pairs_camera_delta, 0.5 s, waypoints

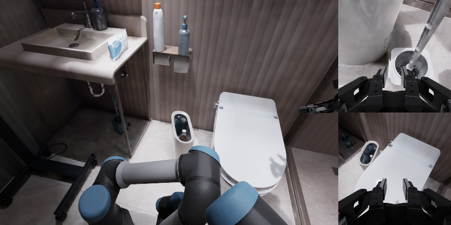R 504 -13 664, -22 10 97, 95 -22 24, 30. L 235 522 1011, 68 41 60, 24 65 -72, 27. Camera 1234, 0 -74 -67

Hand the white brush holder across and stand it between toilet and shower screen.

R: position x=+0 y=+0 z=+0 rotation rx=+0.0 ry=+0.0 rz=+0.1 | L: position x=+40 y=+25 z=+38 rotation rx=+0.0 ry=-0.6 rz=-0.5 grip=-1
